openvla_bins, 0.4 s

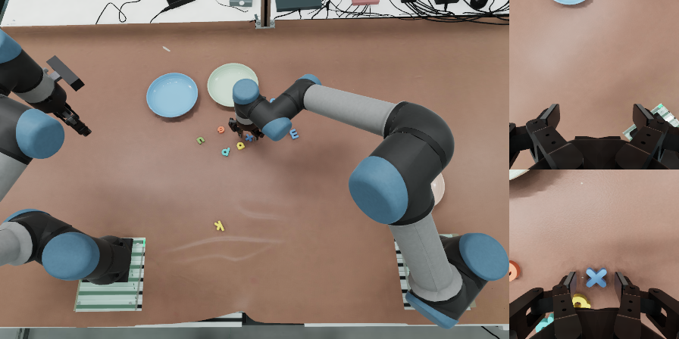R -22 -126 1127, 1 33 94, 97 22 -9, 46. L -473 -126 810, -1 33 94, 73 64 -22, 85. Camera 1046, -2 -33 -94

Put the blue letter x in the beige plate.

128 128 128 128 129 129 17 128 128 128 128 128 128 255
